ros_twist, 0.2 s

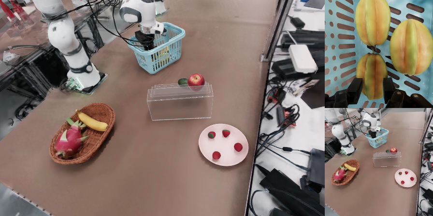R 295 287 75, -23 12 -97, 85 -46 -26, 35. Camera 881 -603 739, -36 56 -75, 91 40 -13

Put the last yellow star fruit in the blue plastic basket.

twist: {linear: {x: 0.008, y: 0.007, z: 0.094}, angular: {x: 0.00, y: 0.00, z: 0.00}}
gripper: {position: 0.034}
